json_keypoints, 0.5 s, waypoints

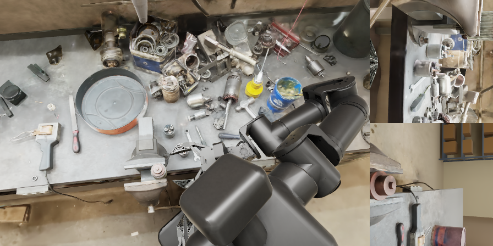R 256 14 222, 53 80 -27, 83 -55 0, 85. L 101 73 47, 80 -57 -20, -57 -82 6, 2. Camera 109 74 1001, 28 -25 -93, -65 -76 1
{"right": {"points": [191.8, -81.8, 255.2, 211.7, 43.4, 222.1, 299.6, -14.8, 222.5]}, "left": {"points": [5.2, 142.0, 71.4, 94.4, 64.4, 48.1, 106.8, 82.1, 46.8]}}

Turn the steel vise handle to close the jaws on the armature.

{"right": {"points": [189.1, -85.1, 259.7, 208.7, 40.4, 227.2, 296.8, -17.8, 227.2]}, "left": {"points": [5.2, 141.9, 71.4, 94.1, 64.0, 48.1, 107.0, 82.3, 46.7]}}
